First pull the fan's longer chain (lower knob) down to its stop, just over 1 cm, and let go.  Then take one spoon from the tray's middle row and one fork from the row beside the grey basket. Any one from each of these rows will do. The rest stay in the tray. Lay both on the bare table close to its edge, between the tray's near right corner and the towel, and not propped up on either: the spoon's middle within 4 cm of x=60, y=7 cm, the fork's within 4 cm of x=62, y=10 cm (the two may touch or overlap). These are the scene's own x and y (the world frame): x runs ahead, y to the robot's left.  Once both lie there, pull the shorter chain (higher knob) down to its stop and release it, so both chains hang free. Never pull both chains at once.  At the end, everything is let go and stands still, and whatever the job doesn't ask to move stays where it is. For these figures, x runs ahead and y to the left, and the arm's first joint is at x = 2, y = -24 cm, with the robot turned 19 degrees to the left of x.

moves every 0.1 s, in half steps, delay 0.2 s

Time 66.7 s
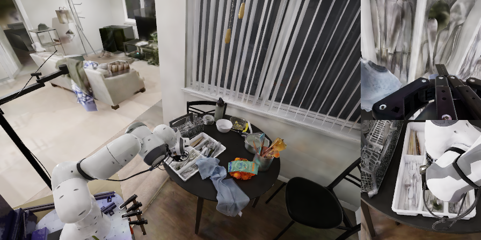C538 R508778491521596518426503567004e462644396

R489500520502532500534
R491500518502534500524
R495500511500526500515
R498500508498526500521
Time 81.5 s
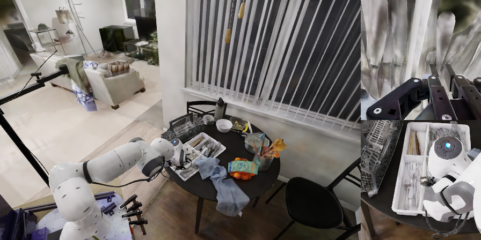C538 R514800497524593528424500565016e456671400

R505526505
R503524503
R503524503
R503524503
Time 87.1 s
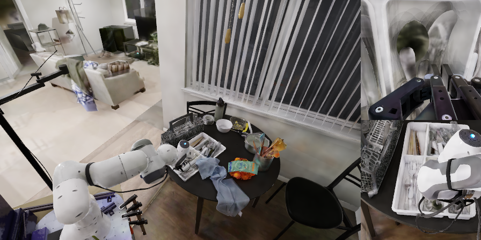C538 R501800497490594533436469570011e463671393

R507510498
R507510496
R507510496
R505510495
R505510495
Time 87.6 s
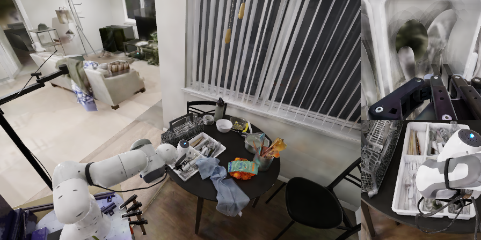C538 R501800497491594533435469570011e462671394

R505510495
R503508495
R503508495
R503508495
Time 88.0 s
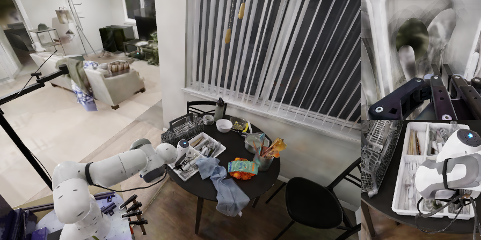C538 R501801497491594532435470570011e462671395

R503508495
R501506494
R501506494
R501506494
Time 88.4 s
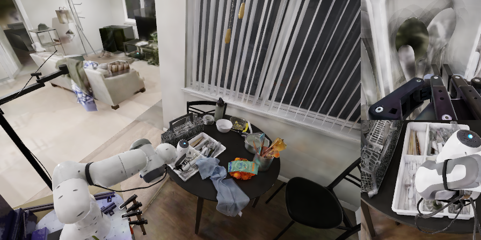C538 R501801498492594533435470570011e461671395

R501506494
R501506494
R501506494
R501506494500502500490
R501506494500502500490
R501506494500500500492
R501506494498500500494
R501506494498500500494
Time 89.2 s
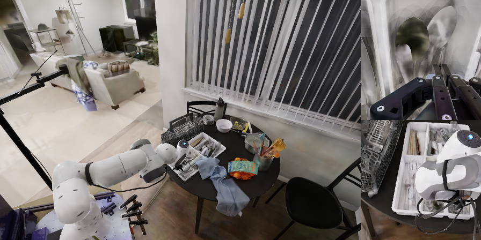C538 R501801498492594533435470570007e461671395

R501506494498500500494
R501506494
R501506494
R501506494
R501506494
R501506494
R501506494
R501506494
R501506494
R501506494
R501506494
R501506494
R501506494
R501506494
R501506494
R501506494
R501506494
R501506494
R501502494
R501500494
R501496494
R501492494
R501486494
R501482494
R499474494
R499468494
R502458492
R502446492e514432501
R500434490e519418498
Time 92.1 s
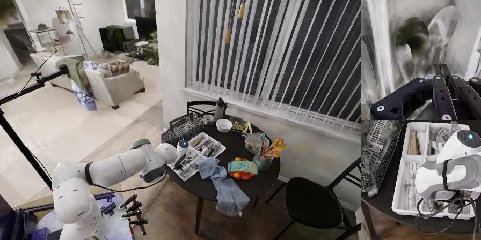C538 R501800497492594533434471569006e462670395

R496420491
R493404488
R491390486
R490376475
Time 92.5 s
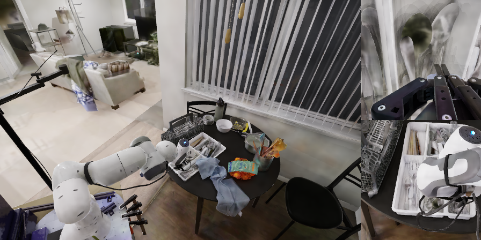C538 R503796496494594532435472570003e463664394

R488368464
R482394465
R474422471
R466446479
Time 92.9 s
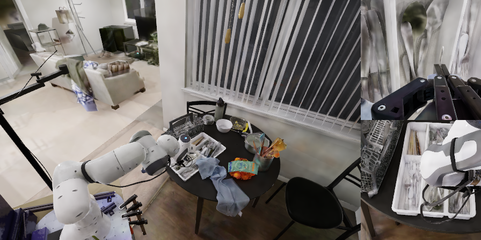C538 R506783495495594533434472570003e466654393

R464462489
R465472493
R466482496
R468494494
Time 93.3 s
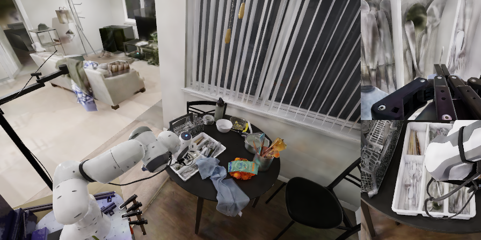C538 R506777493495594533435472571003e467647391

R477504494
R488508497
R498508500
R503504503
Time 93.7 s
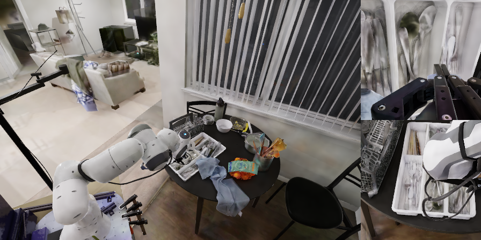C538 R502776492492594532435471570003e467643390

R507502506
R505502505
R505502505
R505502505
R505502505
R505504505
R505504505
R503504505
R501506504
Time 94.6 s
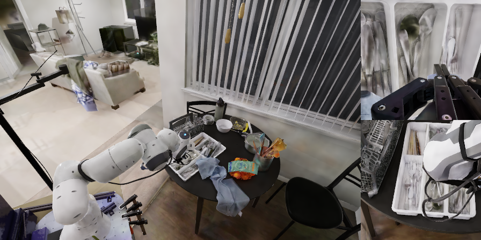C538 R502776492492594532435471570003e467643390

R500506502
R500506502
R500504502
hold
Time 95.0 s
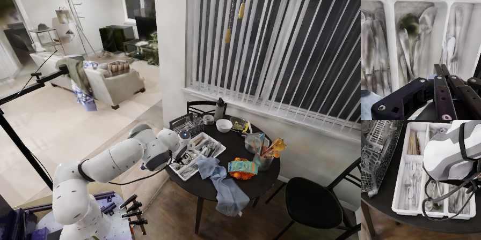C538 R502776492492594532435471570003e467644390

hold
hold
hold
hold
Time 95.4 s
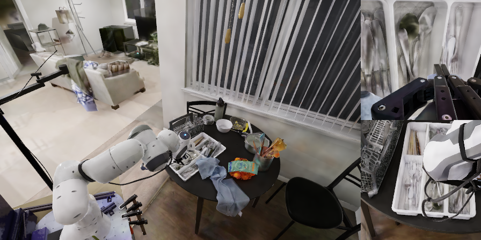C538 R502777492492594532435470570003e467644390

R506500485500508500498
R511500472498516500498
R521500447496530499498
R527500422494540499498
R529496404492548498498
